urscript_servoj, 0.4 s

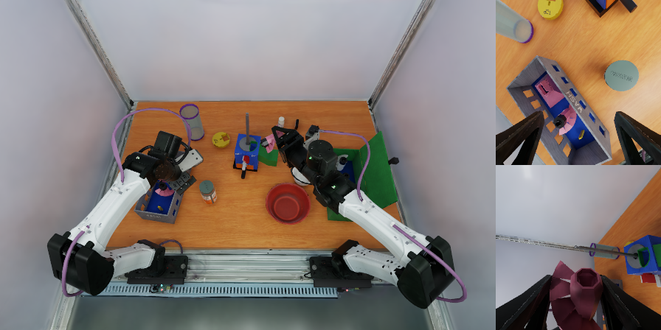R joints 35 62 45 9 2 77, 322 -87 320, 83 54 -13, 1 -25 -97, 46. L joints -20 68 61 -57 -2 31, 262 216 189, 41 -11 -90, -72 -65 -25, 75. Camera -160 -12 966, 51 2 -86, 1 -100 -1
servoj([0.6182, 1.0840, 0.7929, 0.1603, 0.0388, 1.3526]) # right
rq_move(129) # right
servoj([-0.3577, 1.1808, 1.0628, -1.0032, -0.0416, 0.5330]) # left
rq_move(47) # left

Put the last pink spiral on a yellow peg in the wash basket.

servoj([0.5646, 0.9825, 0.5590, 0.4281, -0.3077, 1.6872]) # right
rq_move(146) # right
servoj([-0.6659, 0.9595, 0.9352, -0.6838, -0.1404, 0.8981]) # left
rq_move(46) # left
